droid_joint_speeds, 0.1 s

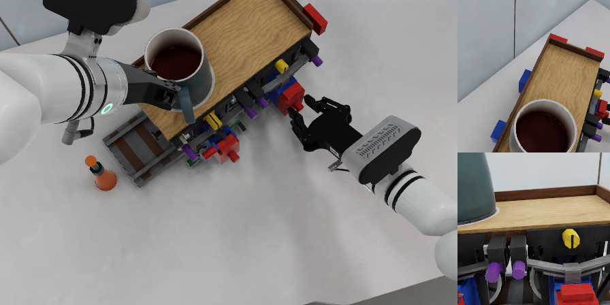R joints 12 94 -146 -70 -95 22 146, 454 -196 69, 85 33 -42, 36 -93 0, 27. L joints -88 -71 154 72 72 48 -188, 466 6 270, 30 -40 -86, -71 -70 8, 22. Camera 166 10 922, 28 -9 -96, -29 -96 0

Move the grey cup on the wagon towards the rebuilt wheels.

[-0.25, -0.12, 0.07, -0.36, 0.13, -0.04, -0.32, 0.56, 0.00, 0.00, 0.00, 0.00, 0.00, 0.00, 0.00, 0.64]
